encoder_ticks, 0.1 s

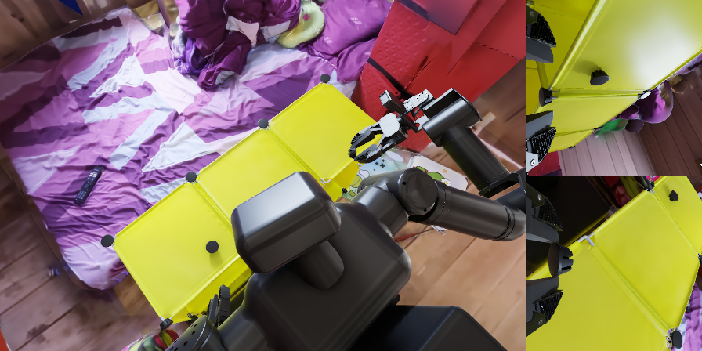R joints 64 -35 -63 -123 -27 24 84, 164 -424 78, 27 67 -69, 75 -60 -28, 40. L joints -27 94 -137 -141 80 -58 -16, 129 175 61, 70 -61 -37, -1 -53 85, 55. Camera 27 103 963, 29 -26 -92, -67 -75 0
2777,1647,1337,653,1739,2322,2999,40,1736,3123,489,446,2954,1384,1866,55

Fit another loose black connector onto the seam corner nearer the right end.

2790,1775,1346,578,1663,2410,2952,25,1736,3123,489,446,2954,1384,1866,56
